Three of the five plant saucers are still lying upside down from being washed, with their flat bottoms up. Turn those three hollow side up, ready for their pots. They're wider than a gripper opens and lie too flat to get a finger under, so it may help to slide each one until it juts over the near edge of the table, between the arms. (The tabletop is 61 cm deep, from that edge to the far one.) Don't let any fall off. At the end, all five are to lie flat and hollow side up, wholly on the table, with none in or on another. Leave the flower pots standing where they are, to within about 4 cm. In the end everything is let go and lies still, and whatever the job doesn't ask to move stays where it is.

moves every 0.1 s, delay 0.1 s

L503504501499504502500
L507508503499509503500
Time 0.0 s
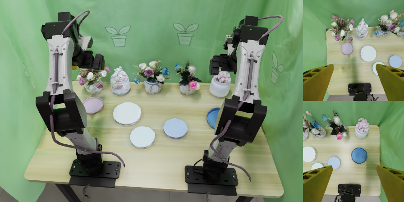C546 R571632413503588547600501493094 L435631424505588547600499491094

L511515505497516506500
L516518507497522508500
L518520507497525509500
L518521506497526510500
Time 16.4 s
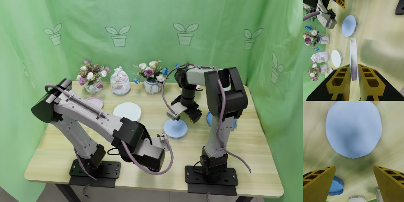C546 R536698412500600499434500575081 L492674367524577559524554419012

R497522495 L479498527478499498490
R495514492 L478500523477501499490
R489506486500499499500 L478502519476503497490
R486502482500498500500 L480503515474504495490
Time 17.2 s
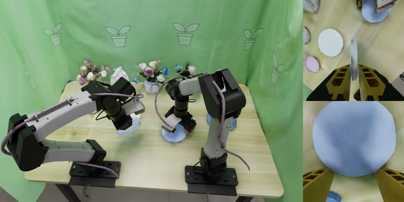C546 R529704402502600498426503567081 L471675387521595525550512414012

R477498463500484501500 L490489510478506482490
R476498464500483502500 L490488511480505481490
R477498463499485502500 L488489512482503481490
R478498463499488502500 L485490514483501482490
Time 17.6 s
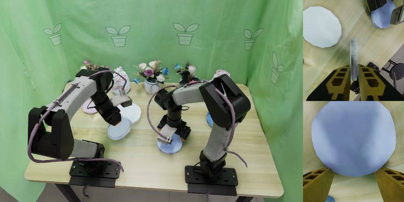C546 R520704388503600499412503547081 L459675390531595494557476421012

R480498461499494502500 L482493514484500483490
R481498460 L480496513485499483490
R483498459499504502500 L477502511486497484490
R483498459499506502500 L475507510486496486490
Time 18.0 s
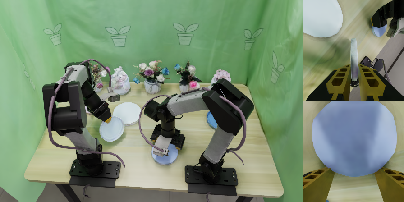C546 R514704378503600500408503538081 L451676391543587477558453433012

R483498459498508502500 L475514507485496487490
R483498460498508502500 L475519505485495488490
R483498460498509502500 L477520502486496490490
R483498459498509502500 L479519501488497492490
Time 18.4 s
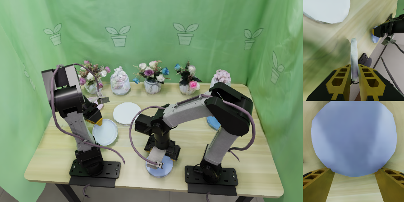C546 R507704363503600501407502538081 L441683391557573463556432453012

R483498460498510502500 L482518501490498494490
R484498462498511501500 L483518501490497494490
R484497469498511501500 L489512503494498496490
R484497473497510501500 L493506506
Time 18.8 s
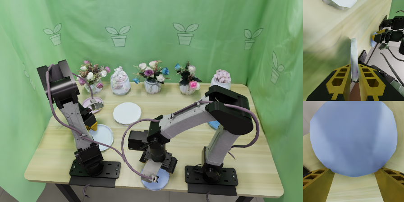C546 R504704353503600503409502541081 L437688389563565457554424463012

R487497482497508501500 L497504506501501499522
R490497488496506502500 L498506506501501500523
R493492498497504502500 L498509506501501500540
R495487504497503503500 L499510505501501500524
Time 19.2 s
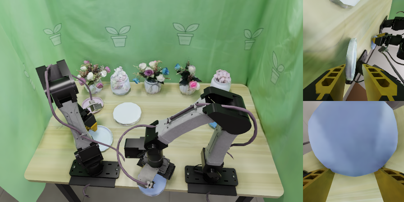C546 R502704349503600504411501546081 L435690389562566457554425463039

R492473501503507507500 L502512502503500504533
R489459498509511512500 L505512499505500508523
R481458491514514518500 L506510497507500513511
R479466487517517520500 L505507500510500517500
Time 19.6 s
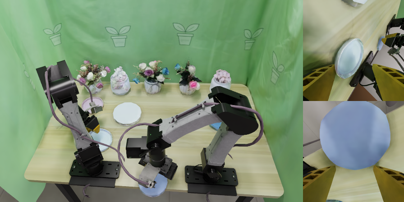C546 R502697346498600509413494550081 L435695390555575463561434456079

R483476485518520518500 L502506502510499518500
R484480486519523518500 L500506502509498518500
R483480486519524520500 L492506506509498519500
R482482486519524521500 L486505509509498519500
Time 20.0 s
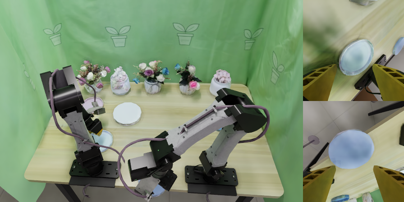C546 R500694338488595528421473556081 L433698392537590477573456447079

R483484485518524521500 L487491508505498514500
R483485484518524523500 L492476504502499509500
R484488483517523524500 L494467506502499506500
R485490483515521524500 L492464514505500505500
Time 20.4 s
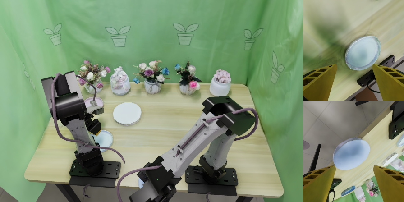C546 R499693333484586548433455559081 L430695392527594480578467447079

R485490488511517522500 L494472515505500504500
R486492487509516522500 L497484515504504502500
R488493486509514520500 L500492515504506502500
R489496484509513519500 L502495515504508501500
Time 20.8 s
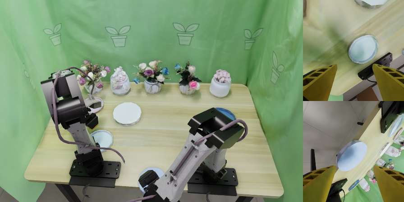C546 R499694329481575564448437558081 L428688394522596483579472445079

R489495488505510516500 L502495513503507500500
R489495489503508515500 L502496514503508500500
R490494490503507513500 L503497516503509500500
R490496489504506512500 L503498516503510500500
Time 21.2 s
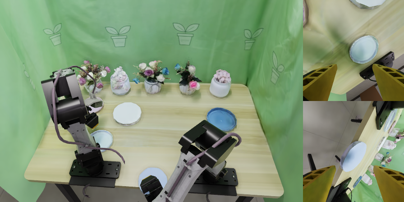C546 R499695326481567572459428556081 L428687395520596483576474440079

R491497489505506512500 L503499517503510500500
R491497488504506512500 L503499517503510500500
R491497488504505512500 L503499517503509500500
R491496491502504510500 L502498514502507500500
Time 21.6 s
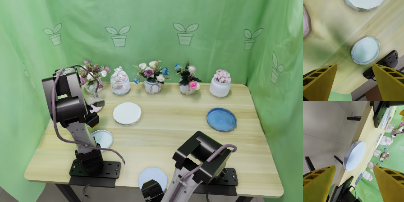C546 R499696323482560578467422552081 L429688398518597484570476433079

R491495493500502509500 L502498511502505499500
R491494495499501507500 L502498510501503499500
R491494495499500506500 L502498510501503499500
R491494495499500505500 L502498510
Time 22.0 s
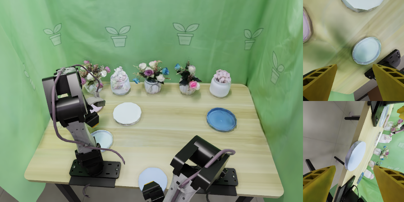C546 R499696323482559579470420552081 L429688398517597483569476431079

R491494495499499505500 L502498510
R493495497500499504500 L502498507
R496497498 L502499504
R497498499 L502499503
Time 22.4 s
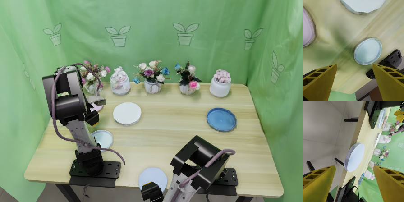C546 R497695322479558579473419552081 L429688401516597484567477430079

L502500501
L502500501
hold
hold
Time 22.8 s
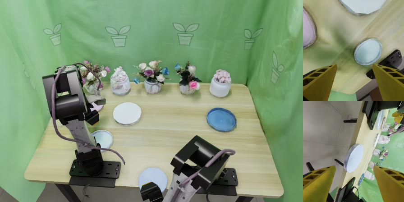C546 R496695322478558579474419552081 L429688401517597484567477429079

hold
hold
hold
R502503502503503501500 L502501508502507501500
R504506504505505503500 L505503515504514502500
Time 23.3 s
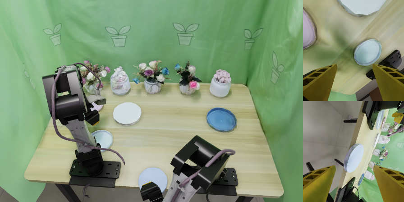C546 R496695322478557579474419552081 L429688401517597484566477429079

R507512508509508507500 L506504521505519502500
R509515510511510510500 L506504521505522503500
R507515514512511512495 L506504521505523504500
R506515517511511514495 L507504521505524505500
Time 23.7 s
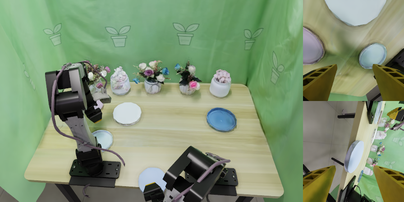C546 R499698325483547587480412544079 L433689408514598487551482416079

R501509521506508511488 L507504521505523505500
R498505525503505508490 L507504521505523505500
R498498522501503504460 L509504521505523505500
R501492516501502502460 L510504521505524505500
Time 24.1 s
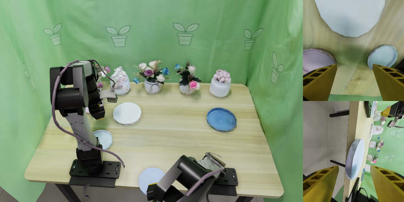C546 R499702330485539591491408538047 L438690417508599491526489404079

R502487507500501502460 L511504520505524505500
R502483505500501502471 L512505520505524505500
R503483505499501501483 L514505520505524506500
R503486503498502502485 L515505520505523506500
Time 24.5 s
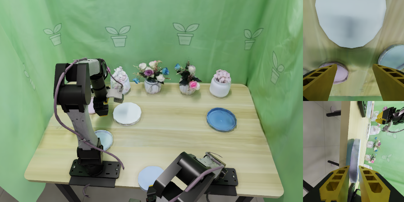C546 R498698331484536592491407535015 L444692424504600496501496400079

R504491503497502502486 L507503513503516505500
R504496503497503502487 L500501506501508504500
R504488510493504502487 L495500502500503503500
R504479517488505503490 L495500502500502503500
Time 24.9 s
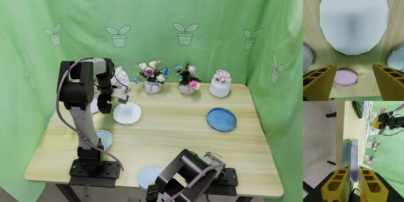C546 R498696331483537591492407536014 L447693427502600498488499401079

R505469526483506503490 L495500501
R506466531481506501490 L495500500
R507473528485504499490 L496500499
R509480527486503497490 L497500500
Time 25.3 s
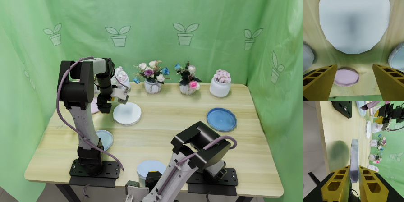C546 R497684339485554583504417555014 L447693428500600499487499401079

R510486525486502496490
R511488524487502496490
R510491518490500496490
R511497515491500496490
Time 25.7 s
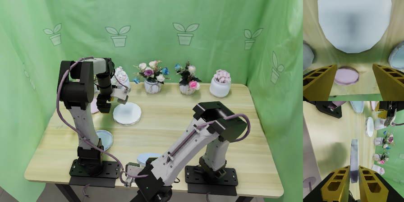C546 R498678345486565575508425566014 L446693428499600499487499401079

R511501514491500496490
R511501514491501497490
R510501512492500497490
R510502511493500497490
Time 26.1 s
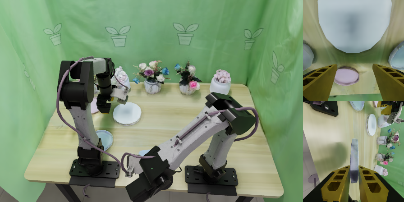C546 R499676349487571569509431572014 L446693428499600499487499401079

R510503510493500497490
R510503510493500498490
R509503508494500498490
R508504505496500497490
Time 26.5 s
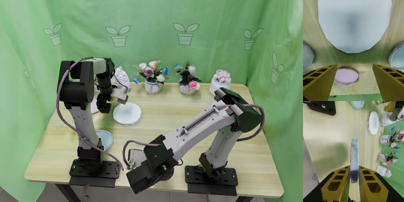C546 R500675352487575565510436576014 L446693428499600499487499401079

R507506503498500497490
R506506502498500498490
R506505502
R506505503
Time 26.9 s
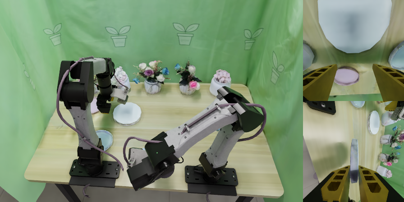C546 R501676352488576564509436577013 L446693428499600499487499401079

R505504502
R503502501
hold
hold
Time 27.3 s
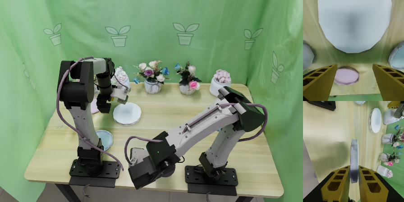C546 R502677352489576563508437577013 L446693428499600499487499401079

hold
hold
R504497511492502501490 L501512500
R508494521484504503490 L502524500
R512491526479503504490 L502532497
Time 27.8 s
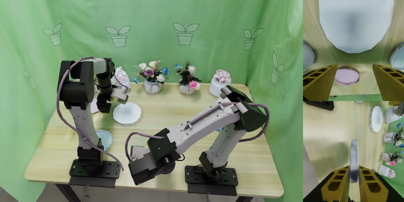C546 R502676355489579560513441580013 L446694430499600501487501401079

R514493523477500502490 L502536488496500500500
R516499519475498500490 L508527486496501500500
R516501515474496500490 L514517485496500500500
R516503512473495501490 L519510490497507500500
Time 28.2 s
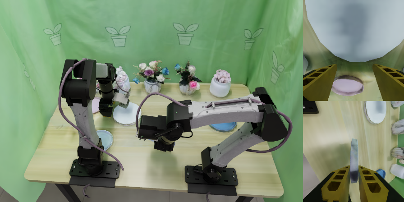C546 R509672368488591539529466589013 L448702430499600501485501401079

R514502509472494503490 L519508495497512500500
R512501507471493506490 L517507499497519500500
R510498506471493508490 L517504504499524500500
R507494507472493511490 L517501508500527500500
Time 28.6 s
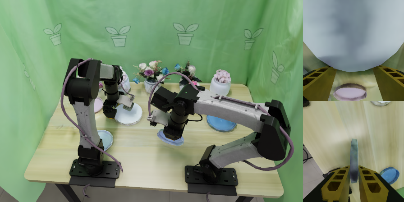C546 R518675374489598517536488592013 L453704430499600499474498404079

R505492508473494513490 L518500508500529500500
R505492509475495514490 L522501502500529500500
R505492511476496515490 L526501496500529500500
R504493511480496515490 L530501483499526500500
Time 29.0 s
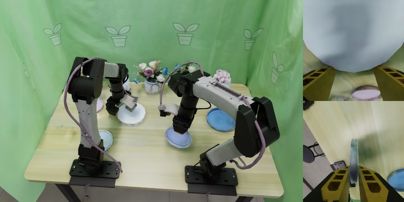C546 R527675378482597483542523588013 L460704432499600500445500416079

R503494511483497514490 L531501474499522500500
R502494510486497513490 L529501466499519500500
R504497511486498512490 L525500458499517500500
R506500511487500511490 L524498457500516499500
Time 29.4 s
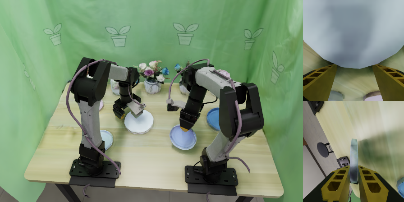C546 R532676380474590464541544580013 L470705424498600498428497431079

R507503511487501510490 L523497458500516499500
R508506510487501510490 L521498456500516499500
R509510510486501509490 L520498457500516499500
R509513510486502509490 L519498457500516499500
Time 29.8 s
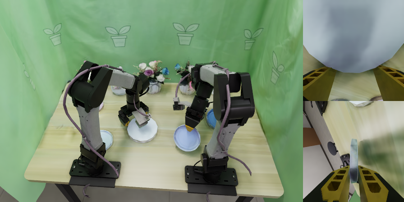C546 R537680381467580450541559569013 L478704411497600499417497445079

R508514509488502508490 L519498457500517499500
R507513508490502507490 L518499457500518498500
R505511508492501507490 L516499461501517498500
R505511508492501506490 L514499460500516499500
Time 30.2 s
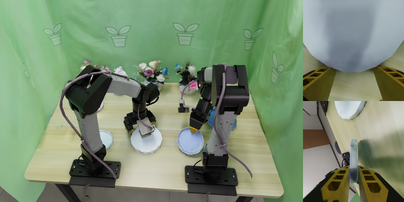C546 R541685382462572442540570560013 L484704400497600499408497460079

R506512508493502505490 L514500457500516499500
R506512508493502504490 L512500458500515499500
R503507507496501503490 L508500457500510499500
R501504508 L506500456500505499500
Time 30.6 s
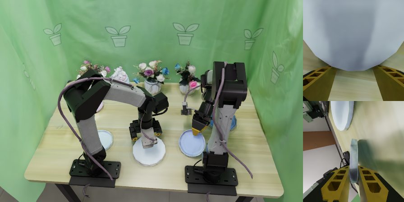C546 R543689382458564436539576552013 L491704388498600500402498480079

R500501508 L505500454
R499502507501499502522 L504501454499499499500
R499503507500499502522 L502502454
R499504506500500501516 L502501455499497500500
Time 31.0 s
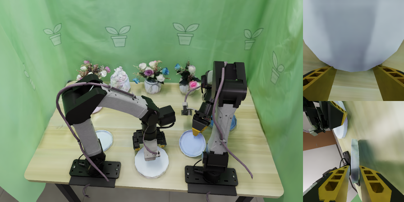C546 R543689382457564436538577552034 L495703372498600501401498488079

R499507506501500501523 L501501456499497500500
R499508506502500500523 L500501457499497500500
R498510502505500497533 L497501464499496500500
R497510498508500494524 L496501470499496500500
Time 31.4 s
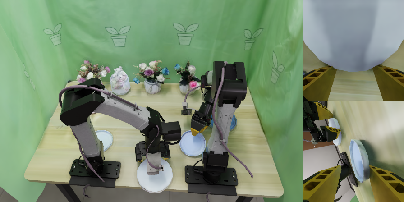C546 R543692384458568440538574556069 L498703359499600501400499491079

R496508495512500490511 L494502482499495500500
R497506497515500487500 L494501491499496500500
R499506500516501486500 L494497502500496500500
R501507501515502486500 L494493508
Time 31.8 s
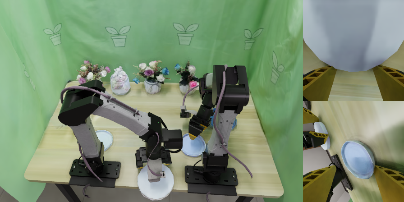C546 R543696384467583455545556570080 L498703355499600501401499488079

R506506507515502486500 L497479504504493494500
R511506513515502485500 L500466500508489488500
R509494511510502489500 L504465490512485483500
R506483504504501493500 L503473482513482482500
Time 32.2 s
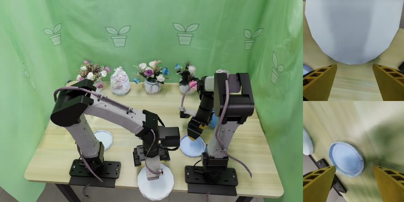C546 R546698388478593471552536577080 L497698355504600505401504483079

R503470503502500496509 L500484477514480483500
R502460510504500497509 L496490477514477484500
R500467514505500498500 L494497488510480489500
R500466514505500499506 L493498491511478488500
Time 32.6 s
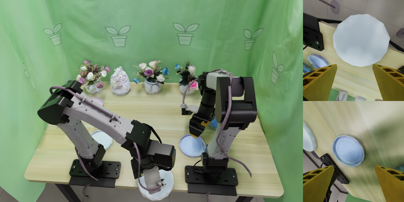C546 R548688388483595473555531578088 L499691343520596518407524473079

R500462511504500499506 L493498487512478487500
R499469512505500499500 L494499490510483489500
R498481511505500499500 L499497490510481486500
R498491506 L502494486512480483500
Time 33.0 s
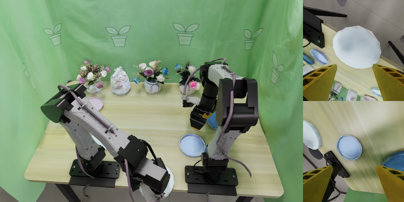C546 R548681389485596475555529578094 L496692338523593529412533465079

R497493505 L502495479513479480500
R497493505 L503495478513477477500
R497494505 L503496480512477475500
R497496504 L505497481511478474500
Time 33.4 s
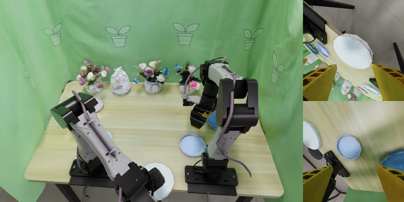C546 R549679390485596476555528578094 L494692329528584546422548459079

R497498502 L506496489507483478500
R498499501 L505498491506485479500
L504498492506486480500
L502501490506488482500
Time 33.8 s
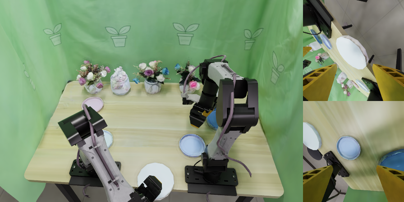C546 R548678390485596477555527579094 L494693324531574560438563454079

L503499493504491485500
L503498494503493486500
L503498494503494487500
L502500494505495488500
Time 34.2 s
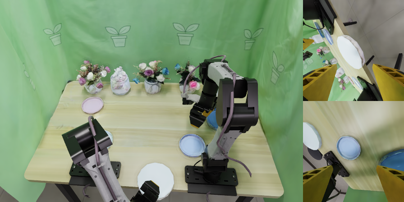C546 R548679391485596476555528579094 L493694322532567567449572452079

L502500494505495488500
L502500493505495488500
L503499495503496489500
L503499497501498491500
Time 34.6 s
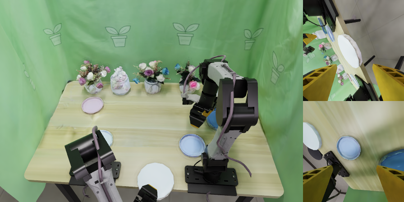C546 R548679391485596476555528578094 L493696319532561573457578454079

L503497499501499493500
L503496500502501494500
L503497500502502495500
L503497500502502496500
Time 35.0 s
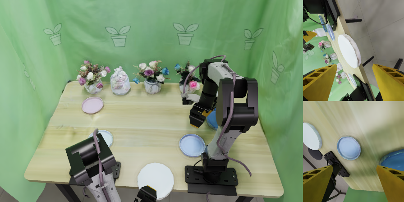C546 R548679391485596476555528578094 L493696319533560573461579452079

L502498501502502497500
L501499502
hold
hold
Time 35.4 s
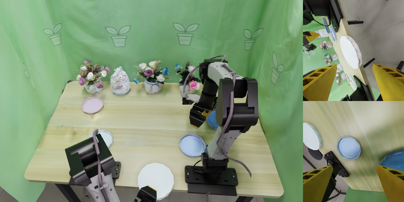C546 R548679391485596476555528578094 L494695319535559573463580454079

L499501502
L499501502
L498501502
L498501502
L499501502
